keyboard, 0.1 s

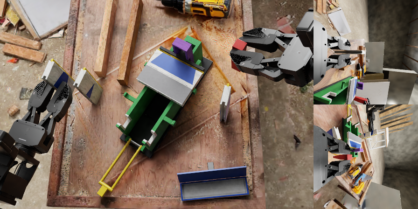R 64 686 362, -75 42 51, 56 0 83, 22. L -362 727 319, 31 13 94, 95 0 -31, 15. Camera 849, -16 93 33, 99 17 0

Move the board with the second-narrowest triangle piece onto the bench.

R> x16 L> a1 f6 w9 x15
